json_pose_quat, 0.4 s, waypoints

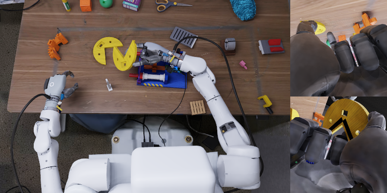R 473 99 224, -51 86 -7, -82 -47 32, 58, tips -64 -135 232, -63 -205 232, -25 -142 130, -7 -151 124, 12 -154 121. L 432 372 101, 41 -25 -88, 86 43 28, 27, tips -53 147 226, -53 182 227, -20 146 129, -1 148 123, 18 153 118. Camera -14 54 1279, 29 -1 -96, -2 -100 0
{"right": {"position": [0.473, 0.099, 0.224], "rotation": [0.235, -0.567, 0.459, 0.642], "gripper": 0.058, "thumb": [-0.064, -0.135, 0.232], "index": [-0.063, -0.205, 0.232], "middle": [-0.025, -0.142, 0.130], "ring": [-0.007, -0.151, 0.124], "little": [0.012, -0.154, 0.121]}, "left": {"position": [0.432, 0.372, 0.101], "rotation": [0.249, 0.534, 0.808, 0.009], "gripper": 0.027, "thumb": [-0.053, 0.147, 0.226], "index": [-0.053, 0.182, 0.227], "middle": [-0.020, 0.146, 0.129], "ring": [-0.001, 0.148, 0.123], "little": [0.018, 0.153, 0.118]}}

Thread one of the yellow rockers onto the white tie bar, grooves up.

{"right": {"position": [0.463, 0.114, 0.217], "rotation": [0.217, -0.680, 0.446, 0.540], "gripper": 0.016}, "left": {"position": [0.433, 0.372, 0.101], "rotation": [0.250, 0.534, 0.807, 0.009], "gripper": 0.030}}
